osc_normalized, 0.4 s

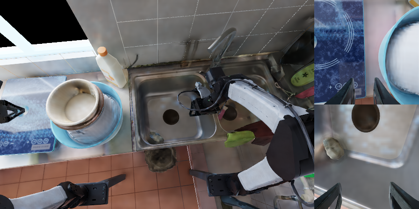R 303 -198 210, -10 33 -94, 15 -93 -35, 60. L 291 454 396, 39 -13 -91, 0 -99 14, 25. Camera 104 -2 859, 36 -2 -93, -6 -100 0

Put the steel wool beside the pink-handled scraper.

[-0.077, 0.281, -0.007, 0.038, -0.031, 0.183, -0.29, 0.000, 0.000, 0.000, 0.000, 0.000, 0.000, 0.47]
